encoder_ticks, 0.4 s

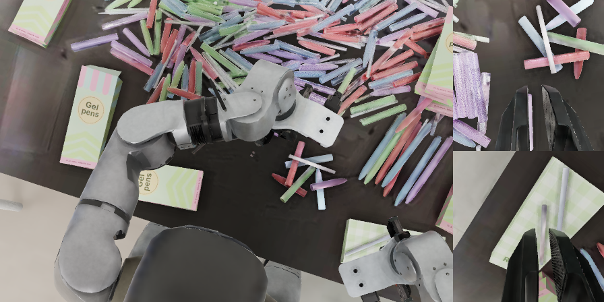R joints -82 -110 101 -36 -5 -8 56, 144 -242 75, -3 1 -100, 77 63 -1, 10. L joints -79 16 -58 19 3 54 -78, 286 -53 75, -9 -34 -94, -99 17 4, 10. Camera 92 -3 951, 15 5 -99, 32 -95 0
1120,791,3196,1636,1988,1956,2682,10,1148,2234,1390,2263,2080,2660,1156,10

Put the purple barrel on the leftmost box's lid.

1120,791,3196,1636,1988,1956,2682,8,1143,2268,1360,2230,2077,2667,1164,21
